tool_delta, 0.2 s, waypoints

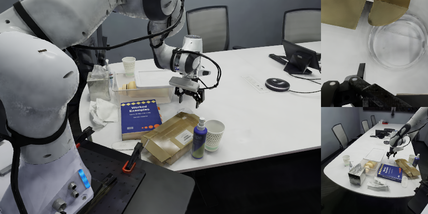R 141 625 921, 1 100 -2, -84 2 54, 88. Camera 674, 0 57 82, 100 0 0

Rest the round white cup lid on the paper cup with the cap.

R493503530498499504500
